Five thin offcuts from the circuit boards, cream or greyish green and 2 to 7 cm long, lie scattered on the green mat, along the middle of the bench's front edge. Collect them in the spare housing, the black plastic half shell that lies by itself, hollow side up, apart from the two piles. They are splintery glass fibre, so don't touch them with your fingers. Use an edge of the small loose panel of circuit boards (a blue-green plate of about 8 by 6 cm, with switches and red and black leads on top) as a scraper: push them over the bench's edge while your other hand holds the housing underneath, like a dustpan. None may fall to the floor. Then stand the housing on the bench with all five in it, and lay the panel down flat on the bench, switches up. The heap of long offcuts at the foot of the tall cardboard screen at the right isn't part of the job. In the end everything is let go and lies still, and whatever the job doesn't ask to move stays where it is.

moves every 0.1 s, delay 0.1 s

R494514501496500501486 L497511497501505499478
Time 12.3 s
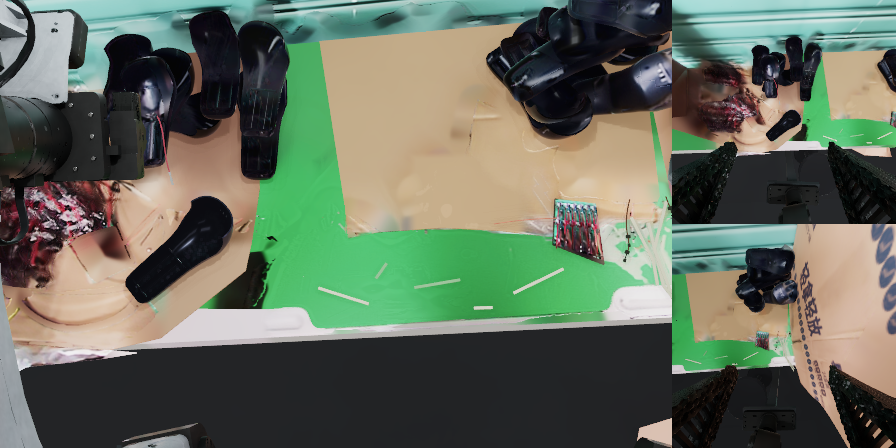C568 R576637319501589546600501495094 L432635327498590544600503497094

R489528503493500502486 L493522493502510499478
R485539504490500502492 L492530490503515498488
R484540506490502501500 L494524491507518498500
R486539508490503500500 L497520494511521498500
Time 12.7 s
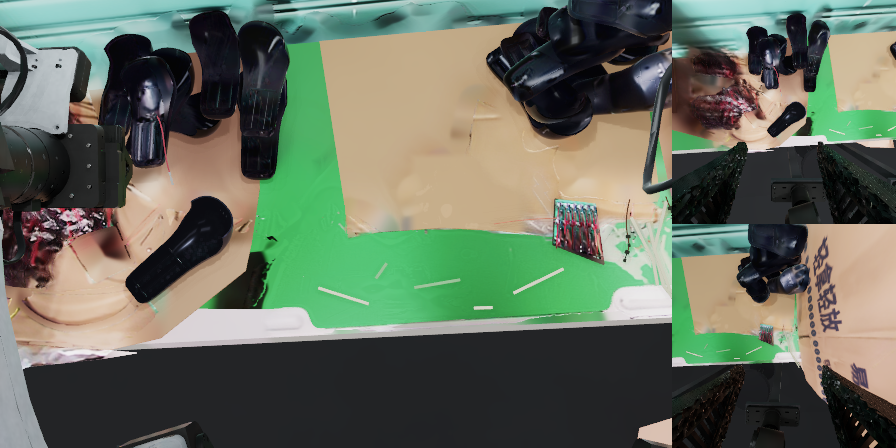C568 R571648319497593537600504498080 L428647323503592539600501490073

R487540509490503499500 L499519496512523498500
R488541508490504499500 L499521497511524498500
R488541508490504499500 L499521498511524498500
R488540507490504499500 L499521497511524498500
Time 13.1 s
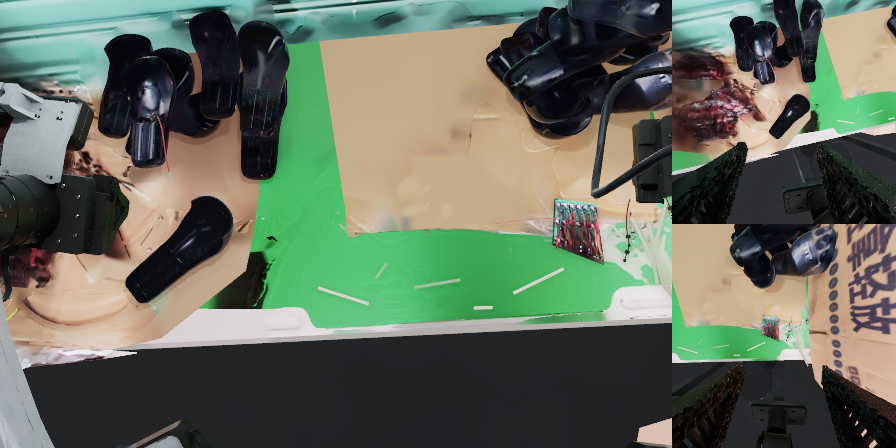C568 R566661321497597525600504498080 L424657320512590542597499474073

R488541507491504499500 L499522496511524498500
R488543506491504499500 L499522495512524498500
R488542505491503499500 L500524495511523498500
R489543506491503499500 L500528495510523497500
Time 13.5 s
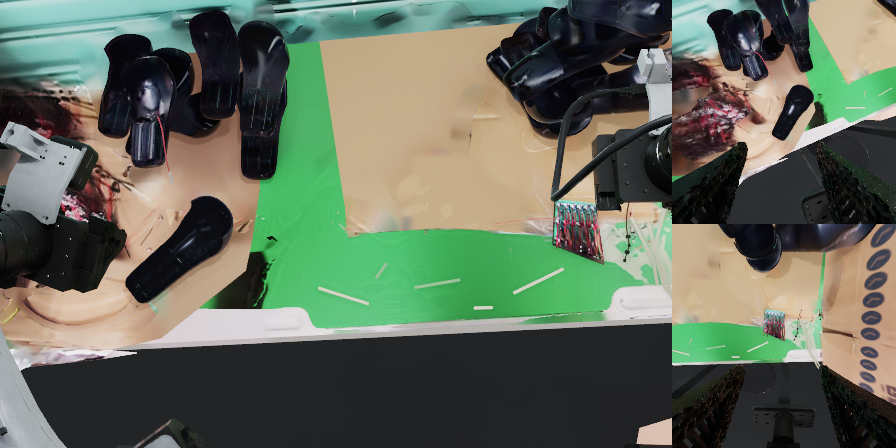C568 R561674322496599514600504496080 L421667317521588543591500458073

R489543505492503499500 L499531496509523496500
R490544504492503499500 L498533496508523495500
R491544503493503498500 L499534495509522495500
R492544503493502499500 L500535495509521496500
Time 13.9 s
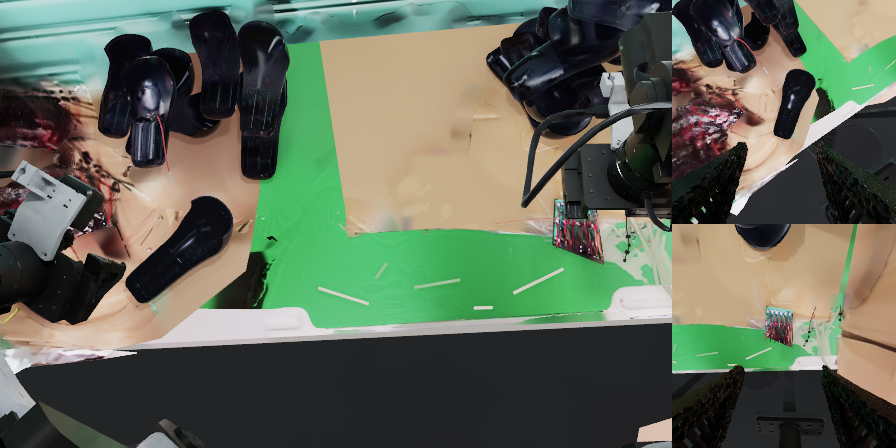C568 R558687324496600506600504495080 L417679315531586541581499442073

R493542502494502499500 L501534495509519496500
R495531501495502499500 L503523498508515496500
R497518500497502499500 L503519499507512496500
R498507500 L504516499507509496500
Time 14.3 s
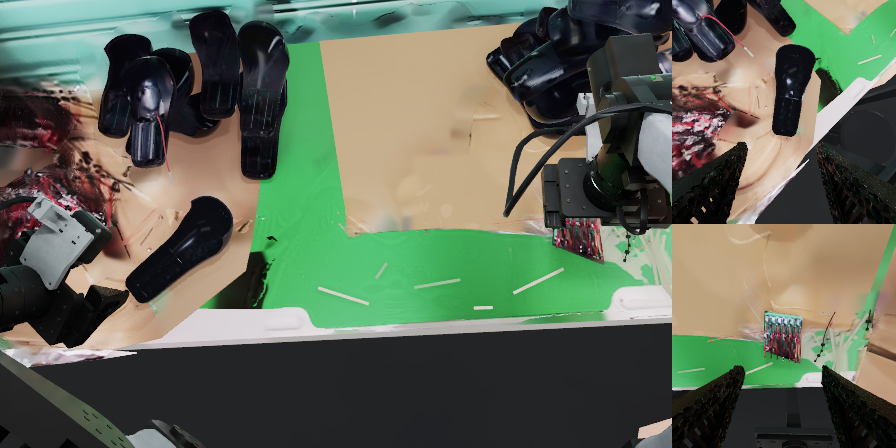C568 R556698325496600502600504495080 L415690314537584539571501430073

R499504497 L505516498505507495500
R499504495497501499500 L507514498504506494500
R499504494497501499500 L507511499504505494500
R499504493497501499500 L507508499504504494500
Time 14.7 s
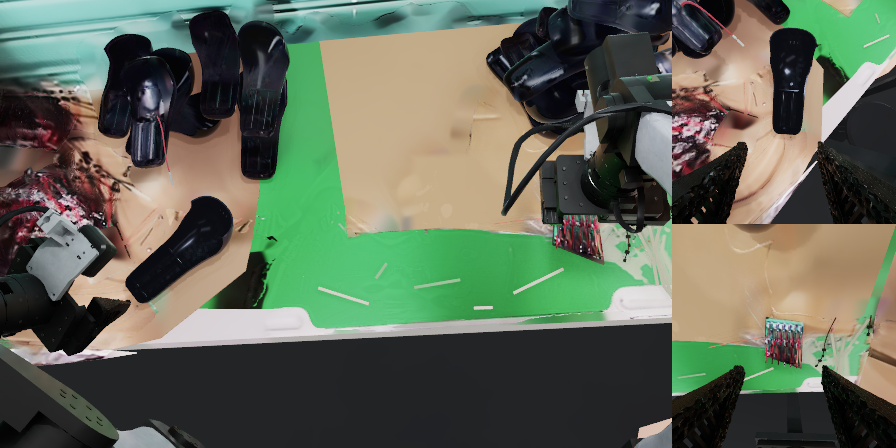C568 R556698326496600503600504494080 L414695313539584538567503426073

R500504493497501499500 L508507498503503493500
R501503495497500499500 L509506498503503493500
R501502496 L510506498503502492500
R501500497 L510506497502502492500
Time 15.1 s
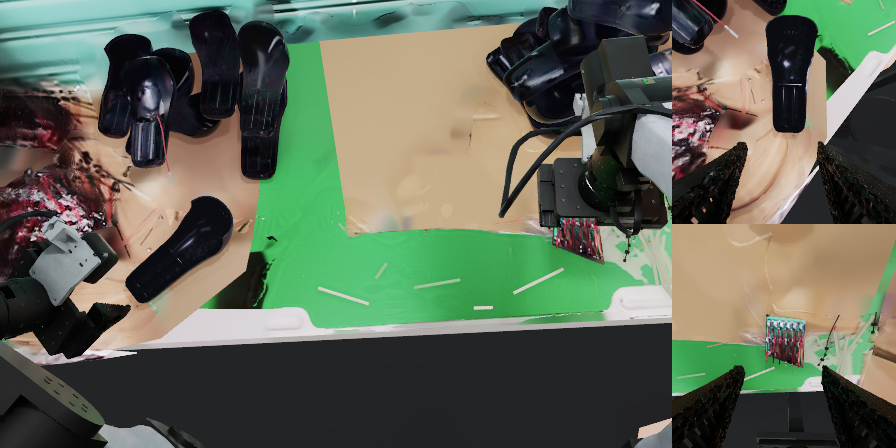C568 R555699325497600501600504493080 L414699313540584538564504423073

R501499497 L510503498502501492500
R501499497 L510500498502501493500
R501499497 L511498498502500493500
R500499498 L511497498502499492500
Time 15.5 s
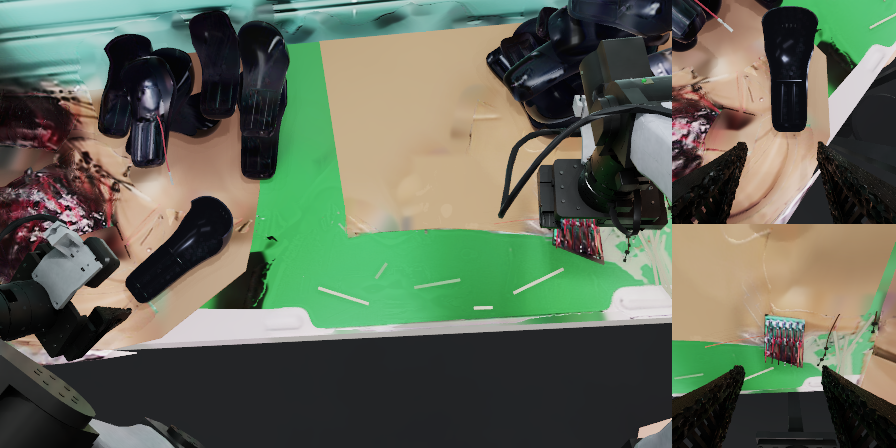C568 R555699325497600501600503493080 L413700313541583537563505422073

L512497498501499492500
L512497498501499492500
L511497498501500493500
L510498497500500494500
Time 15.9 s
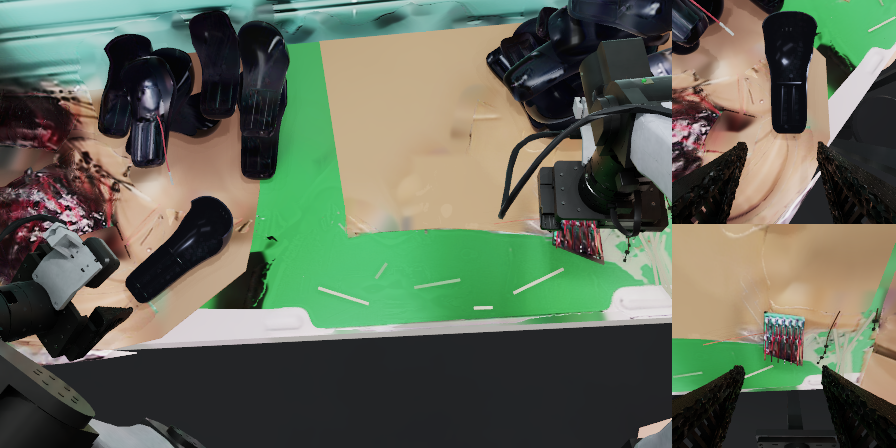C568 R556699324497600500600503493080 L414700313542582539563505422073

L508498497499500495500
L506499497498500496500
L504499497498500497500
L502500498
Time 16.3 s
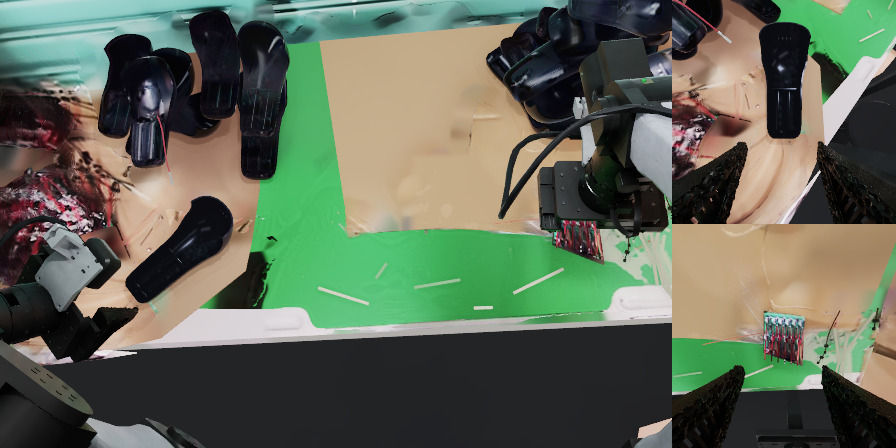C568 R556699324497600500600503493080 L416700313546580539563502423073

hold
hold
L498499501
L498500501
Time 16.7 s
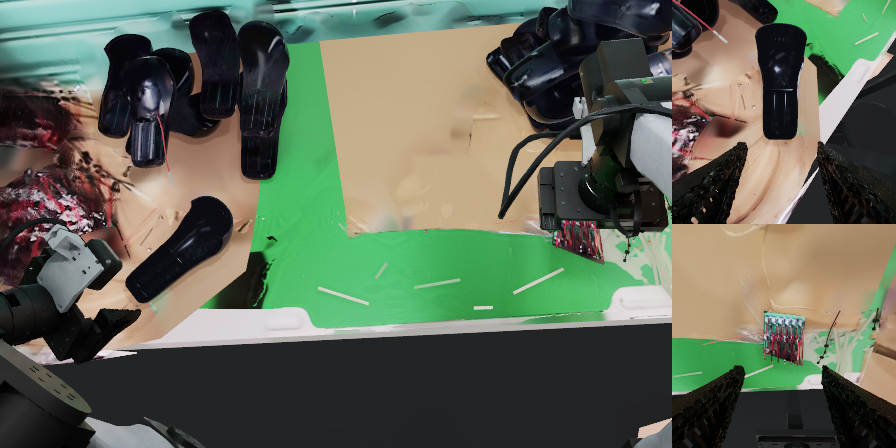C568 R555699324497600500600503493080 L417700312547580538563500422073

L498500501
L498499501
L498499501
L498499501
L498499501
R500508502496501500500 L501507505503500499500
R500515504493502500500 L504513509505499497500
R500520504491502501500 L506517511506499496500
R500519501491502501500 L507517512507499496500
R500512499494502501500 L505512511507499498500
